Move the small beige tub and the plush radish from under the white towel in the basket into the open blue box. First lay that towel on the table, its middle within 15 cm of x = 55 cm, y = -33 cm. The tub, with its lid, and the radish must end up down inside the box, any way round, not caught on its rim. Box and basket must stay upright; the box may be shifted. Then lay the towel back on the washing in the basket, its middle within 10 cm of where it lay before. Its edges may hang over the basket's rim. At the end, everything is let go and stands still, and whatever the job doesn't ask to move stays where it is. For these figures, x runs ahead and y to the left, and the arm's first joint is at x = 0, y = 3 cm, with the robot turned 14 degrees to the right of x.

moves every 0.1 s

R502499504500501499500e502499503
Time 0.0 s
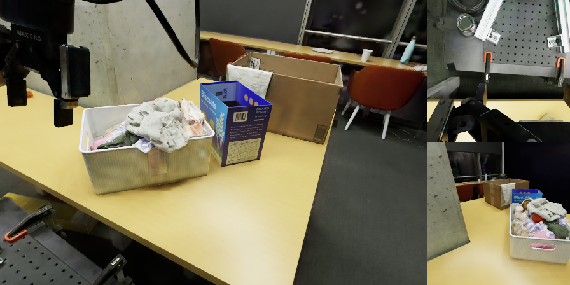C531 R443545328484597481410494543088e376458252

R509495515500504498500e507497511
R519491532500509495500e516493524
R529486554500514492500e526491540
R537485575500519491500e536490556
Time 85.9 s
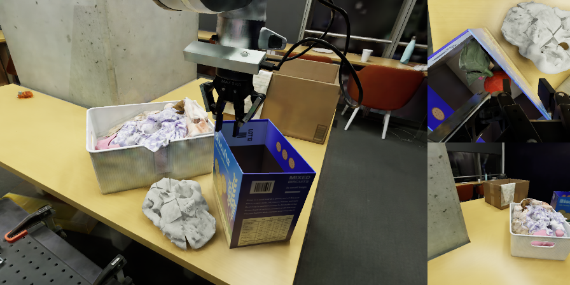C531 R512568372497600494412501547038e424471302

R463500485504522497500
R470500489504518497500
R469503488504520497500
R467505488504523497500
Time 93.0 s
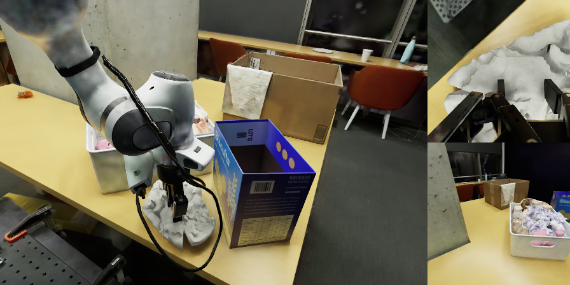C531 R484624364500600500463500593049e425476309

hold
hold
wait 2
R500486497
R500472495
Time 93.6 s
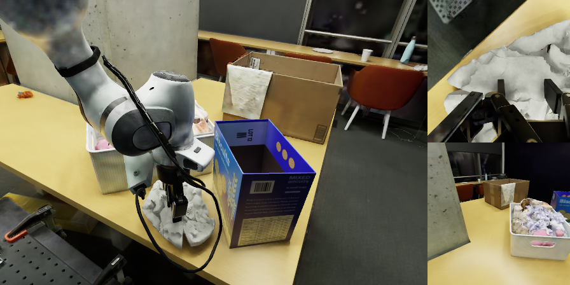C531 R484624364500600500463500593049e424475308

R501453485
R502436475
R504420469
R503432474
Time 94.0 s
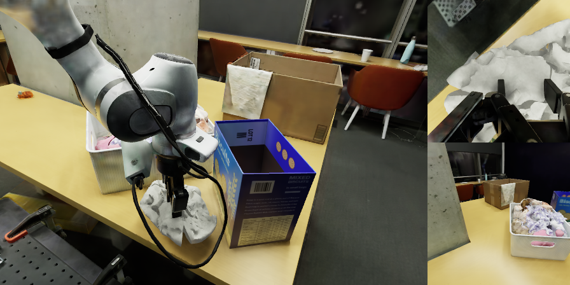C531 R485613359498600500464500593049e420470302

R501429473
R499425478
R500416482
R501408488500498498490
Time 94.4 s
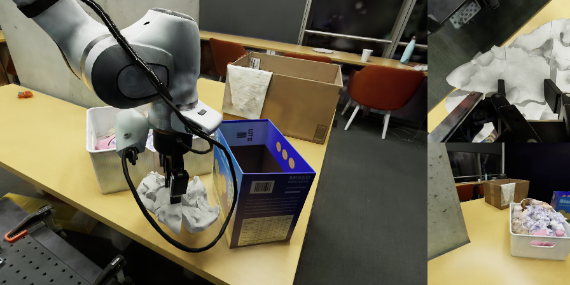C531 R485596353498600500464500593049e411462293

R501427492500498497490
R502426494500497497490
R503425496500497497490
R504417498499497498490
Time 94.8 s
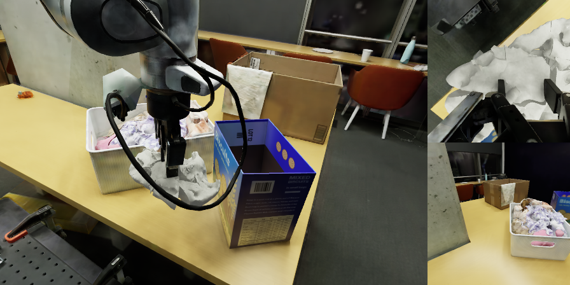C531 R484578353498600501464499593049e402458285

R500415513499497497490
R494417526499497497490
R488438537499498497490
R485458543499499497490
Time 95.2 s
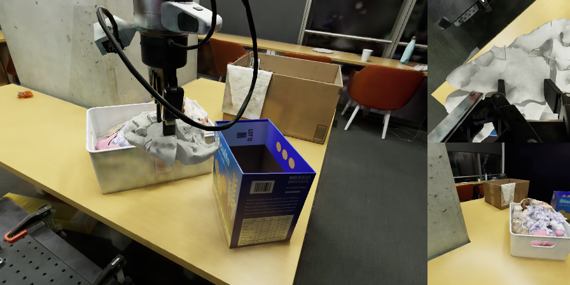C531 R481559360498600501462498592049e397457281

R485473545
R492482533
R494485534
R494486536
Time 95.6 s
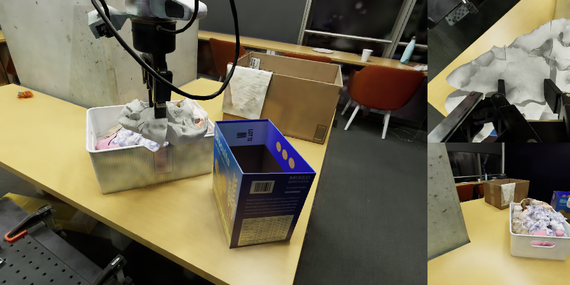C531 R475557371498600501461498592049e398457284

R491485542
R494485535
R493484537
R493484539
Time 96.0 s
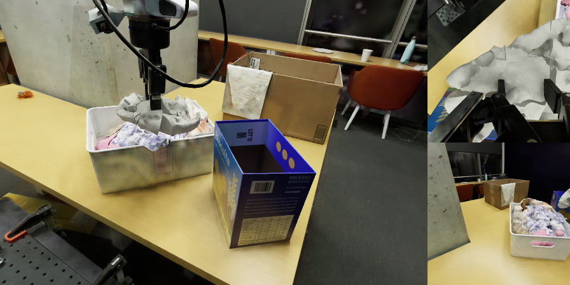C531 R471557381498600501461498592049e400458289

R491484544498500498490
R494484535
R494485537498500497490
R495485538498501497490
